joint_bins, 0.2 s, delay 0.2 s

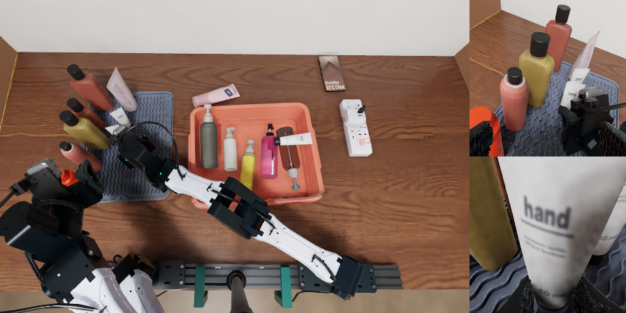R joints 62 168 137 12 13 5, 398 376 39, 64 69 -34, 73 -68 0, 27. L joints 46 33 30 -22 26 0, 224 387 243, 88 30 -37, 39 -91 17, 71. Camera 53 30 802, 36 -1 -93, 1 -100 2

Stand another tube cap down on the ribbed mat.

128 128 128 128 128 128 179 128 128 128 128 128 128 196
